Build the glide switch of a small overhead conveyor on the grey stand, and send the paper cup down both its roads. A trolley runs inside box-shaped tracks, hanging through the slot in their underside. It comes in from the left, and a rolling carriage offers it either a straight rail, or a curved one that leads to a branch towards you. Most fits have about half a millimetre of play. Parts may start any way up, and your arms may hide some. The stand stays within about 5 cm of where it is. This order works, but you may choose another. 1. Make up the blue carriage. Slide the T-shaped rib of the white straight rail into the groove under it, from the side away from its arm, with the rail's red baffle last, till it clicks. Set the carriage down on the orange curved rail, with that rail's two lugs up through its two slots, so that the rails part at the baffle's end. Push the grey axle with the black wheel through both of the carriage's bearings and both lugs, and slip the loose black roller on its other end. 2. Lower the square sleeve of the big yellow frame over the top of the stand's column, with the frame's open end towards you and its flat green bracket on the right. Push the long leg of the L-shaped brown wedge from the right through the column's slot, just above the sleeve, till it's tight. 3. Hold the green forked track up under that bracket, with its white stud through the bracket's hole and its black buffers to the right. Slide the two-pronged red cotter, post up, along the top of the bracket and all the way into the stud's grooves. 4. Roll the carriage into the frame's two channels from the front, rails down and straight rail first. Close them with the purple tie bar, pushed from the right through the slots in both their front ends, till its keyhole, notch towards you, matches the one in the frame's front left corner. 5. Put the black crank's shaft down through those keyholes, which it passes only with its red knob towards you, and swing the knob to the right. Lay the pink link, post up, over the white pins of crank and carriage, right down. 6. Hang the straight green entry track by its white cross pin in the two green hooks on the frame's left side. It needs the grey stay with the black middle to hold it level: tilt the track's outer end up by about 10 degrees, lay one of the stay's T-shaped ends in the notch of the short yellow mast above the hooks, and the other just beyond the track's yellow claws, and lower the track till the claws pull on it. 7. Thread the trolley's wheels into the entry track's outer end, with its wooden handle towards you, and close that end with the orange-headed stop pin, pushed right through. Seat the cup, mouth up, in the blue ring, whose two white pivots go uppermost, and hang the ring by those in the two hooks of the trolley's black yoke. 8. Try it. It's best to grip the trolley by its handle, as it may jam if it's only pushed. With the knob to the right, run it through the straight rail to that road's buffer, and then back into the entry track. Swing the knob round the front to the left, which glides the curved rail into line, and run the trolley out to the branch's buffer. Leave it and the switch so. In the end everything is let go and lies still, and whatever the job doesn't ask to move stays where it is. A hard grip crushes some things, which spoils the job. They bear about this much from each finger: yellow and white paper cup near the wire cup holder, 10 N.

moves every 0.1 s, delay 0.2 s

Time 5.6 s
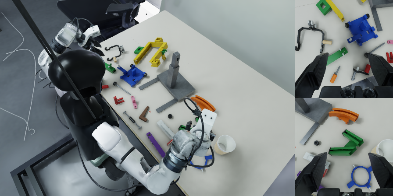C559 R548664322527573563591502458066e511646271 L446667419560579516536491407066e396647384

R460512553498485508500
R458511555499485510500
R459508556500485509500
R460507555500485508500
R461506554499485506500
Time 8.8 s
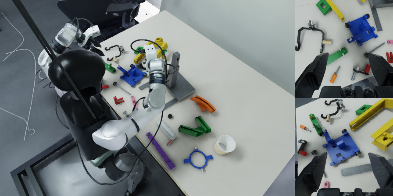C559 R495674403461563567590511542066e508642331 L446667419560579516536491407066e396647384

R489500501511490496500
R495498501506496499500
R498498501
hold
hold
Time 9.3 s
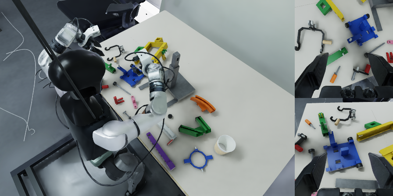C559 R490675403454555569582497557066e510648328 L446667419560579516536491407066e396647384

hold
hold
R501498500
hold
hold
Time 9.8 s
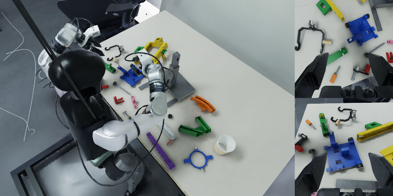C559 R490675403453554570582497557066e510648327 L446667419560579516536491407066e396647384

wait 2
R511498491497502498500
R522497483494505497500
R535496468489508495500
R537494460486509494500
R538493454484509494500
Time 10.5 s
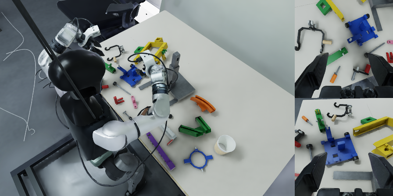C559 R498674398460560569585497552066e513645322 L446667419560579516536491407066e396647384

R539495453484510494500
R540497451483510494500
R541498451483511493500
R543498451483512493500
R544497451484512494500
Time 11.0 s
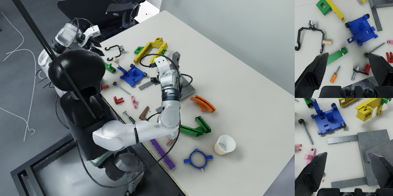C559 R517670377478578559592497538066e519636310 L446667419560579516536491407066e396647384

R546497451484513494500
R546497452484513494500
R548497452484514494500
R551496450485515494500
R551497449485515494500
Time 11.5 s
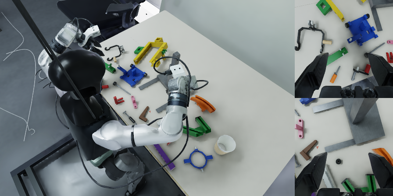C559 R536667357495591542597495523066e519628302 L446667419560579516536491407066e396647384

R551495448485515494500
R550495446484515493500
R548493445483514493500
R538494451485512494500
R530494458487510495500
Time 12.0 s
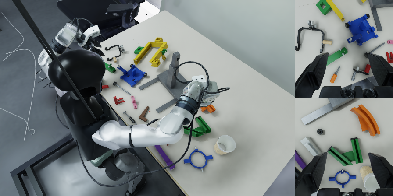C559 R556664337509597522599489507066e518625300 L446667419560579516536491407066e396647384

R517496474492507497500
R509498485495504498500
R504499492497503499500
R503500494
R503500495
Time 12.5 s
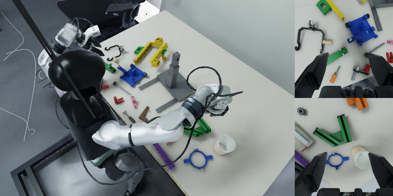C559 R563662328514598511599486501066e518624301 L446667419560579516536491407066e396647384

R503500495
R502500496
R501500498
hold
hold
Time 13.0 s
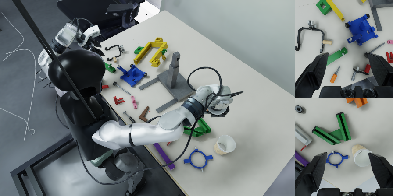C559 R563662326515598510599485500066e518624302 L446667419560579516536491407066e396647384

hold
hold
R499509507499494498482
R497518514497488496482
R496527526497479492490
R495529536499473488500
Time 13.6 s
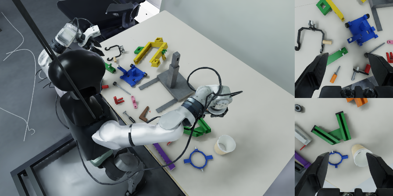C559 R563665327517598507598483505049e518625301 L446667419560579516536491407066e396647384

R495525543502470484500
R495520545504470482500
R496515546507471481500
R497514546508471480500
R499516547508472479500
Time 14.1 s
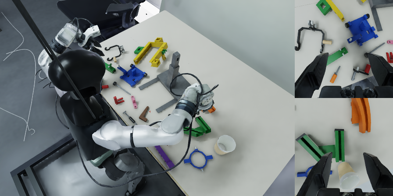C559 R562677343533593518582463543049e519631301 L446667419560579516536491407066e396647384

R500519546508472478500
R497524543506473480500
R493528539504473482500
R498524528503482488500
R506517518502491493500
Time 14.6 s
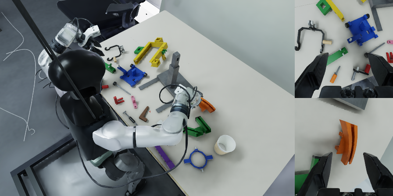C559 R559689361545579542544440566049e520638303 L446667419560579516536492407066e396647384

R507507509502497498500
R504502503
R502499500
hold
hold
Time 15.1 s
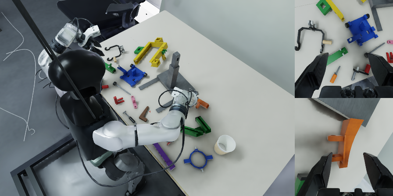C559 R560694366545576547535437569049e520642307 L446667419560579516536492407066e396647384

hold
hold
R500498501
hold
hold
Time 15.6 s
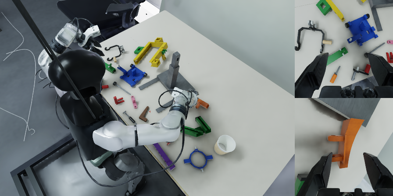C559 R561694366545576547535437569049e520643307 L446667419560579516536492407066e396647384

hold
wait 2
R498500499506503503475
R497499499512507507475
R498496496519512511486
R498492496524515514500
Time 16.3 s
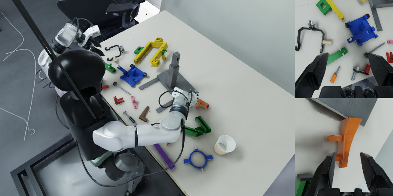C559 R561694365545574550540434563026e520643305 L446667419560579516536492407066e396647384

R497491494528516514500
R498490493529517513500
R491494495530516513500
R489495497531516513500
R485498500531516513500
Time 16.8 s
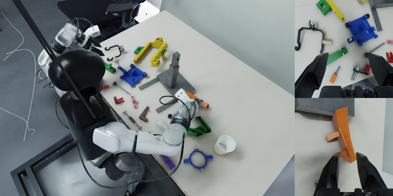C559 R561693360547561564565427522024e519647295 L446667419560579516536492407066e396647384

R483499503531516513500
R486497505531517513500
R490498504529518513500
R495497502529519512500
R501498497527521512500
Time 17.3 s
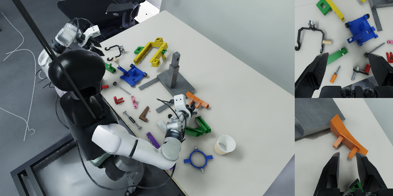C559 R555695358555542572577442474024e516656287 L446667419560579516536492407066e396647384

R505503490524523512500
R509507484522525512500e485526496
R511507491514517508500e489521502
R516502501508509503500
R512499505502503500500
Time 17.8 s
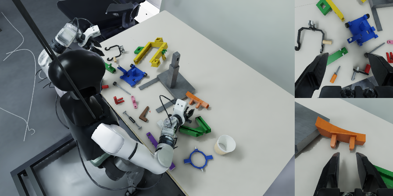C559 R556699354572531562569471434024e512665286 L446667419560579516536492407066e396647384

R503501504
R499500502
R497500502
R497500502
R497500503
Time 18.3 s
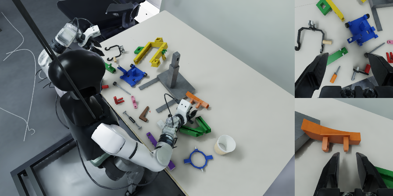C559 R559699355574530560567472431024e511667288 L446667419560579516536492407066e396647384

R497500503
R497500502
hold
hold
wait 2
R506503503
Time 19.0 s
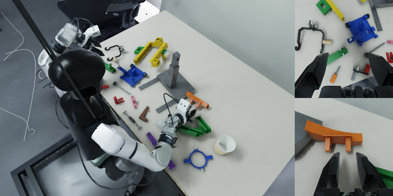C559 R559699356574530561568472432024e511668289 L446667419560579516536492407066e396647384

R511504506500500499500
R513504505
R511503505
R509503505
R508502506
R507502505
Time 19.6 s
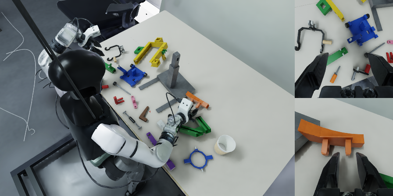C559 R562701358574529561568472432024e511668292 L446667419560579516536492407066e396647384

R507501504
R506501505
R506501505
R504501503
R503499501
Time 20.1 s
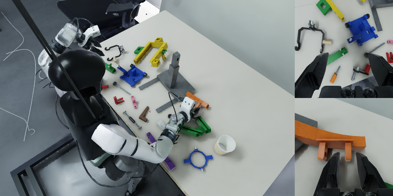C559 R565702360574530561568472432024e511669295 L446667419560579516536492407066e396647384

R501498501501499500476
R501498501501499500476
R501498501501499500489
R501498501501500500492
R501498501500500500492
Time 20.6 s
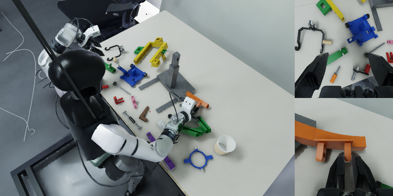C559 R565702360574529561568472432010e511669296 L446667419560579516536492407066e396647384

R500498501500500500492
R500499501
hold
hold
hold
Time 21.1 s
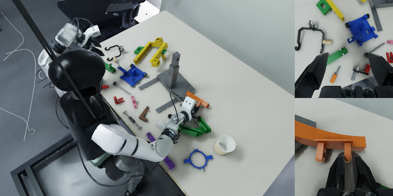C559 R566702360574529561568472432010e511668296 L446667419560579516536492407066e396647384

R499498501
R499495501
R499489501
R499485500
R493477506497492495492
R485472513494485490492
R477471517488478485492
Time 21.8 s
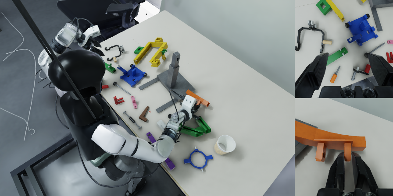C559 R565697361572529563569470434010e513665294 L446667419560579516536492407066e396647384

R467476520484473483492
R468480516482473480492
R468484515481473479492
R470489514479474479492
R474490511478476478492
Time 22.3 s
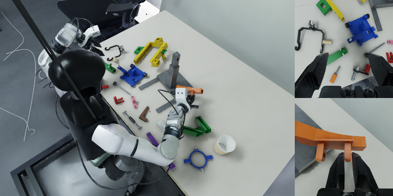C559 R553685369552528581576441472010e517656291 L446667419560579516536492407066e396647384

R475493510477478477492
R476495508476479477492
R481493505476482476492
R486494500475485475492
R492490495475489473492
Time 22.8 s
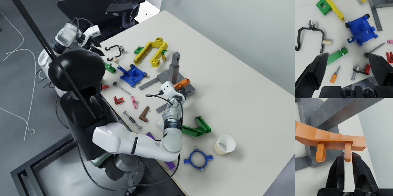C559 R541680374532543585553418521010e520646293 L446667419560579516536492407066e396647384

R497489491474492472492
R503481486475498470492
R507476483476502469492e499479509
R509468479479507468492e497477509
R508460478483509467492
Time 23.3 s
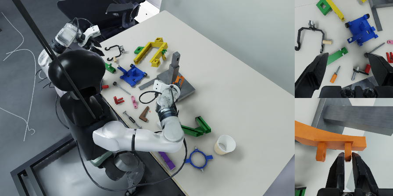C559 R538672371542558570512420559010e520635298 L446667419560579516536492407066e396647384

R486484490483496480492
R467516499480485495492
R453537503477477505492
R450537501477475507492
R453538508476475498492
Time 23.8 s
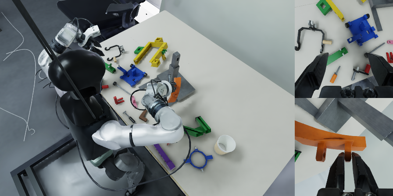C559 R529670367549565558485441579010e518627304 L446667419560579516536492407066e396647384

R456537518477474489492
R462532524481473481492
R472527520483476478492
R476523517485477475492
R477520516487477473492
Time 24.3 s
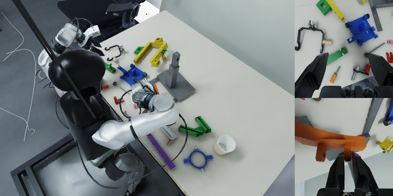C559 R507686373536579550445475580010e514628319 L446667419560579516536492407066e396647384

R488520511493486481492
R498522507497493489492
R506514504501500495492
R504506504502500497492e501510501
R504500504e503506499
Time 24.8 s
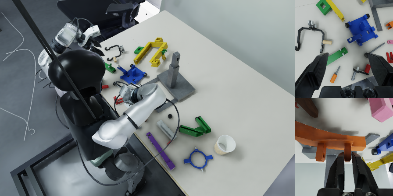C559 R500695376543576549425500566010e506631332 L446667419560579516536492407066e396647384

R503499504
R502497505
R502498504
R501499503
hold
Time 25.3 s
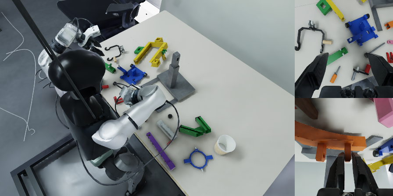C559 R501695377544575550425500566010e506633332 L446667419560579516536492407066e396647384

hold
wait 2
R500501500
R499502501500501501492
R499502501
R499503501
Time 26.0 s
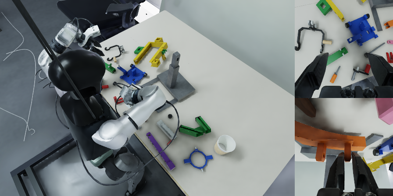C559 R501695377544574550425500567010e506634332 L446667419560579516536492407066e396647384

R500504500
R500505500
R501505500
R501506499
R502504499
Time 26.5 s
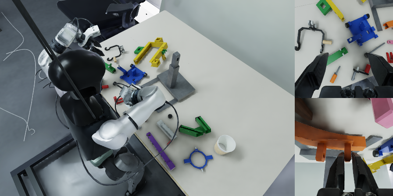C559 R501697378544575550426499567010e506635332 L446667419560579516536492407066e396647384

R501502500
hold
R501502499
R500502499
hold
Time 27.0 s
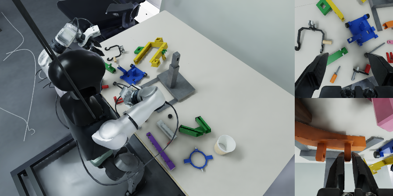C559 R501697378545575550426499567010e506635333 L446667419560579516536492407066e396647384

R500502499
R500500500
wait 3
R500500500500501500514
R500500500500500500512
R500500500500500500509
hold
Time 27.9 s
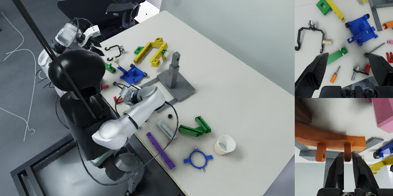C559 R501698378544575549426500567020e506635333 L446667419560579516536492407066e396647384

hold
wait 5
R499500500 L505505506503498498460
R497501499 L510511512506495496460
R496501499500499501500 L522516516508494493474
R494501499 L530520516509493492493
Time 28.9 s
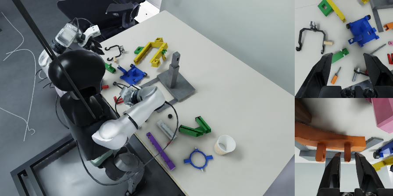C559 R501697378544575550426499567020e506635333 L447668422562576521539494408033e398650384

R495501499 L535525514512494494500
R496500499 L536530511515495498500
R497499500 L536533502520496500500
R499498500 L537533496524497500500
R499497498 L536523484523497495500e510540470
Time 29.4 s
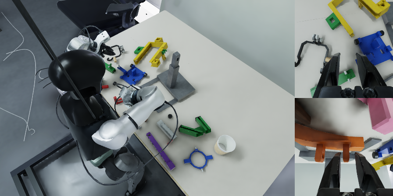C559 R500698378544575550426499567020e506635333 L461680428565565540549504413026e406667382

R499496497501500499500 L535515476520496490500e508536464
R495494495 L529502473514495486500
R493492494 L525496472509495485500
R489491491 L517492476506495487500
R488489490 L514492476504495488500
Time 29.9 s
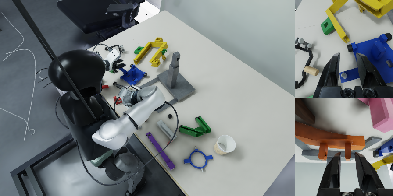C559 R499696376545574550426499568020e506634332 L473690420566547559560516421026e410682369

R493490488502504506500 L511492480502495489500
R498492488503508511500 L511493481501495489500
R505492487505513516500 L510496485500496490500
R506493486505515519500 L509497487500497491500
R512489481508520522500 L509498490501498493500
